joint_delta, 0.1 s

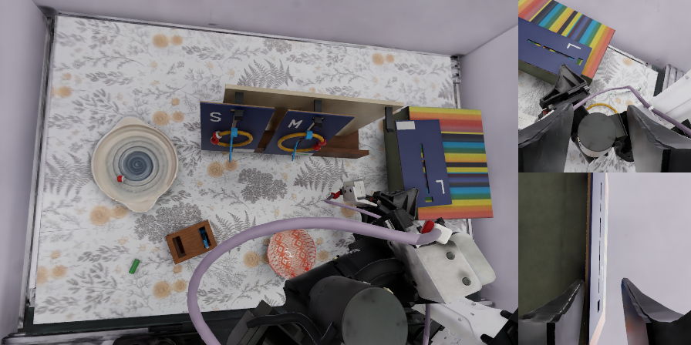R joints 39 108 31 63 70 -75, 350 -243 122, 85 -53 -7, 4 -7 100, 29. L joints -42 81 76 -2 30 -15, 260 -59 361, 30 -95 -11, -90 -32 31, 44. Camera 315 218 702, 12 -19 -97, -1 -98 19

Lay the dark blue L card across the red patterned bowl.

R488529477570465463499 L500500500500500500501
